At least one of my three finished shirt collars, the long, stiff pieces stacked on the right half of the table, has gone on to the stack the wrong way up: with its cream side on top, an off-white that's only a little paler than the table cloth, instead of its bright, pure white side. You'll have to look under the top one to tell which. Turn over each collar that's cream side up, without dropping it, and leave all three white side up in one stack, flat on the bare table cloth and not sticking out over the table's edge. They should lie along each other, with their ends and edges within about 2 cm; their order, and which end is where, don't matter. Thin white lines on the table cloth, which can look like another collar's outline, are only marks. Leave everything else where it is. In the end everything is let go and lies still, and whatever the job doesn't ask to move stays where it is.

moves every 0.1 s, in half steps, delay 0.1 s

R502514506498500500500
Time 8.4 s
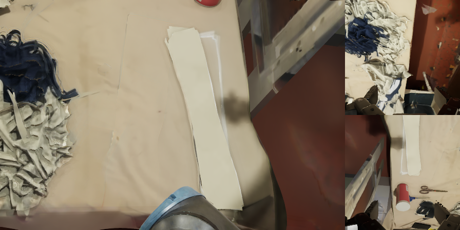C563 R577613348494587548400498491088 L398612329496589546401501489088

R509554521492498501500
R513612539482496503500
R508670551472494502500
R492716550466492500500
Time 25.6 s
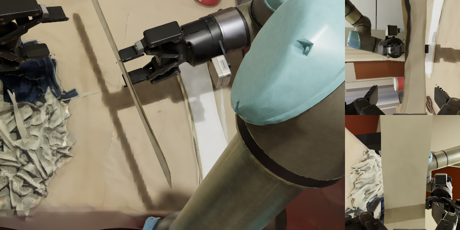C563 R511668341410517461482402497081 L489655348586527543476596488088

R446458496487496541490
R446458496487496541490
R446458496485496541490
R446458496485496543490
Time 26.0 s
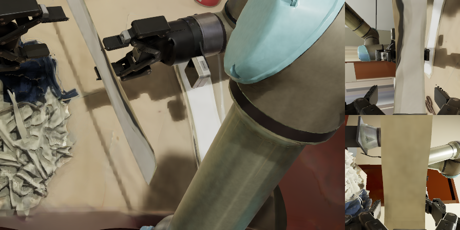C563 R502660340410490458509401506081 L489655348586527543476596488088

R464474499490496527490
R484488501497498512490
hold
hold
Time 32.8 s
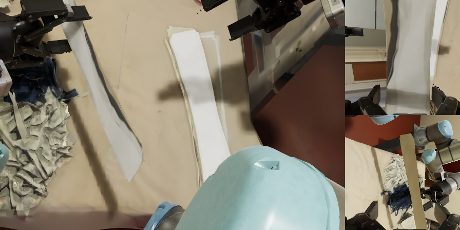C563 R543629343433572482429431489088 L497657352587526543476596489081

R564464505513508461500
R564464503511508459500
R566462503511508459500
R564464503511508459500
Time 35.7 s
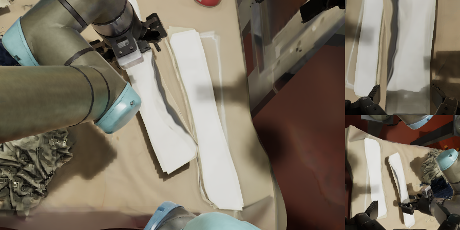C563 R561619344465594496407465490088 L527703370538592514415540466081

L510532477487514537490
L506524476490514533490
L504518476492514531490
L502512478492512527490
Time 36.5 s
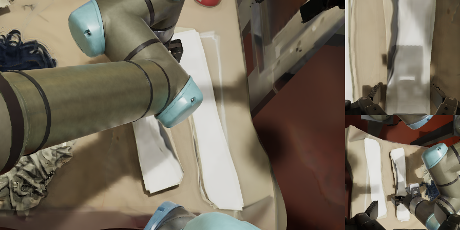C563 R561619344465594496407465490088 L528710364503600501403503478081

L500500496
hold
hold
hold
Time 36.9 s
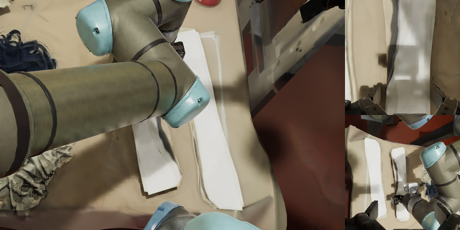C563 R561619344465594496407465490088 L528710363500600500402500479081

hold
L500502498
L500504498
L500506498
L500506498
L500508498
L500508498
L500508498
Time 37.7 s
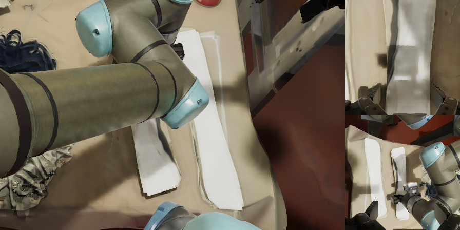C563 R561619344465594496407465490088 L528711363500600500402500479081

L500504498
L500504500
L500506500
L500506500
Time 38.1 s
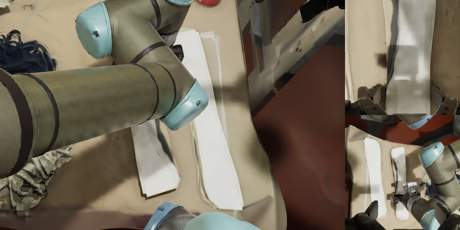C563 R561619344465594496407465490088 L528712363500600500402500479081

L500506500
L500506500
L500508500
L500508500
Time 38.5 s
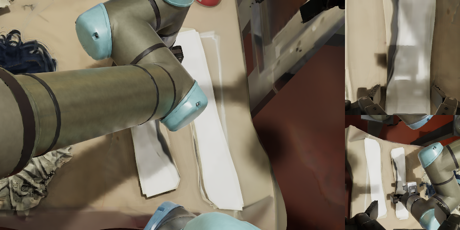C563 R561619344465594496407465490088 L528713363500600500402500479081

L500508500
L500506500
L500504500
L500504498
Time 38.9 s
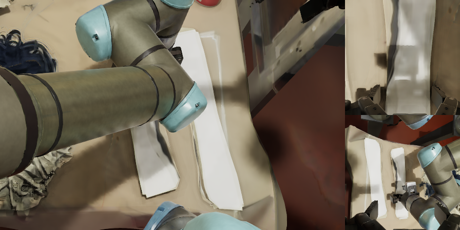C563 R561619344465594496407465490088 L528714363500600500402500479081

L500506498
L500506500
L500504500
L500504500
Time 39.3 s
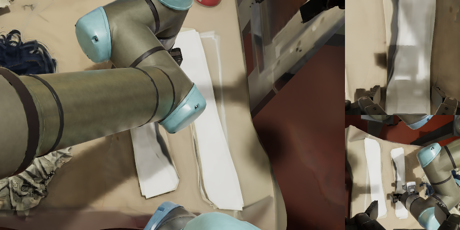C563 R561619344465594496407465490088 L528715363500600500402500479081

L500500500
hold
hold
hold
L500500500500500500514
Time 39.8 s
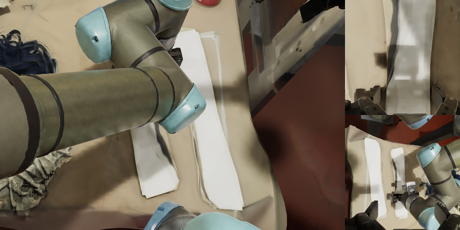C563 R561619344465594496407465490088 L528715363500600500402500479081

L500498500500500500507
L500488500500500500507
L500476500
L490442499
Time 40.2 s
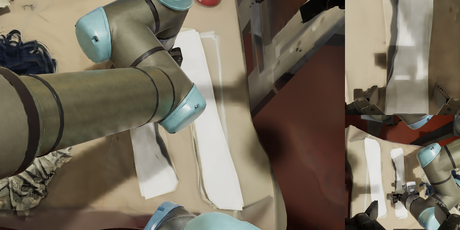C563 R561619344465594496407465490088 L528714362499600499402499479087

L480414501
L444408496
L416420494
L396430490
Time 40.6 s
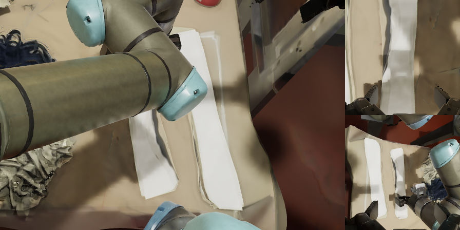C563 R561619344465594496407465490088 L522702362500600500402499479087

L398432493
L398432491
L396432490
L396430490
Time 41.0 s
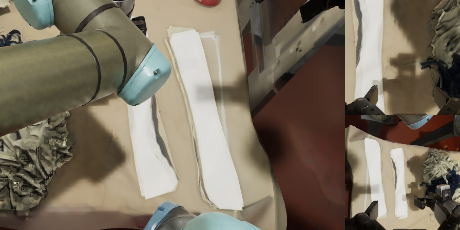C563 R561619344465594496407465490088 L503690360500600500402500479087

L396432490
L398432491
L396432490
L434456495
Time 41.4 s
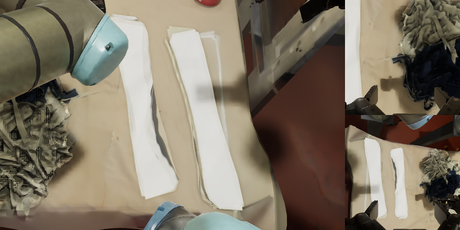C563 R561619344465594496407465490088 L485678358500600500402500479087

L472480498
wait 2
R502506502
R505524510500500496500
R511550521498498494500
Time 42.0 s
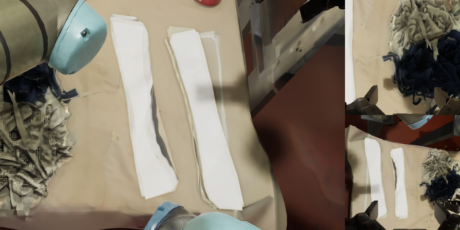C563 R561619344466594497407466490088 L479674357500600500402500479087

R516578531499496490500
R519600536499496490500
R519620538501496488500
R517638537501496486500
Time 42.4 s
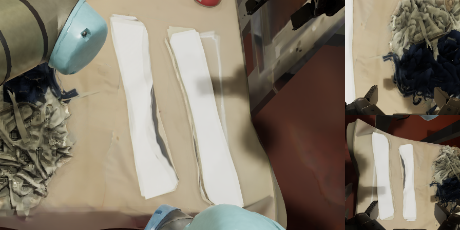C563 R564634349471596496405471488088 L479674357500600500402500479087

R514650533501494484500
R508656525501494484500
R503658512501494484500
R498656502503494484500
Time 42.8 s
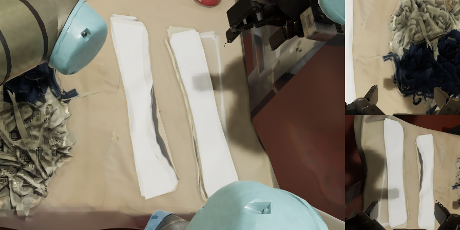C563 R567660355481598496403481484088 L479674357500600500402500479087

R495650492503494482500
R491638481503496484500
R488626473503496484500
R486608469503498486500
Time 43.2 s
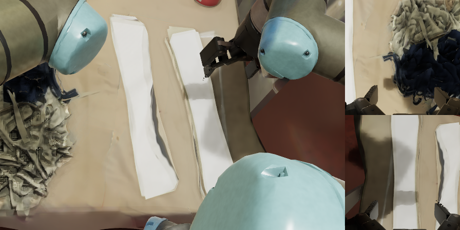C563 R566687353491600498402491481088 L479674357500600500402500479087

R486590467503496488500
R490572469503498490500
R492552473502498494500
R495532484
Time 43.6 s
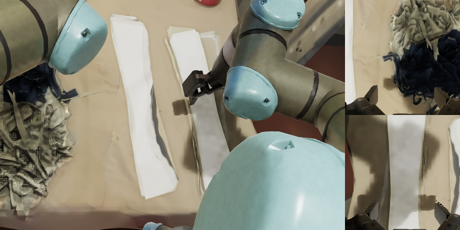C563 R564703348499600500402499479088 L479674357500600500402500479087

R497514492
R500504498
hold
hold
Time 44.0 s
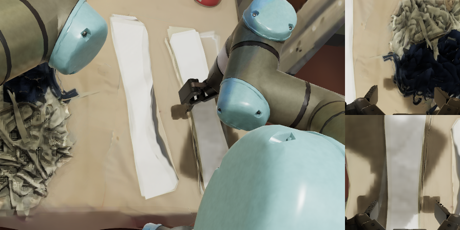C563 R564706346499600500402499479088 L479674357500600500402500479087

hold
R500508498
R500516498
R500520498498500498500
R500518500
R500516500
R500514500
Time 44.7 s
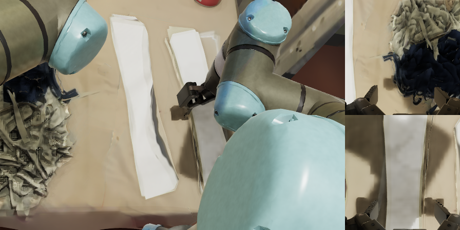C563 R564709346500600499402500479088 L479674357500600500402500479087

R500514498
R500512498
R500512500
R500510500
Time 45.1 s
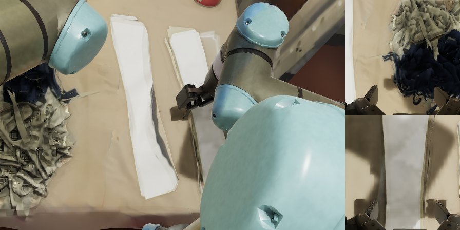C563 R564711346500600500402500479088 L479674357500600500402500479087

R500510500
R500508500
R500508500
R500506500
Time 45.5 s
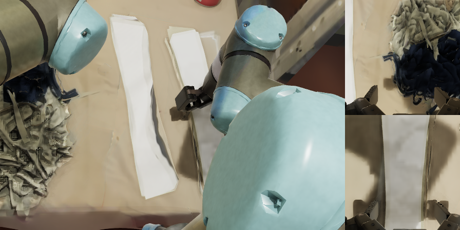C563 R564712346500600500402500479088 L479674357500600500402500479087

R500506498
R500506498
R500506500
R500506500
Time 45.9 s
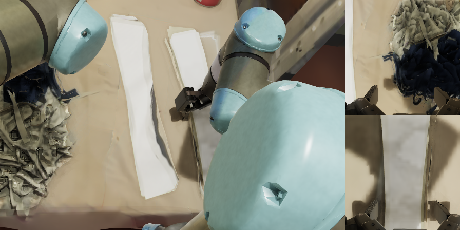C563 R564713346500600499402500479088 L479674357500600500402500479087

R500506500
R500506500
R500506500
R500506500
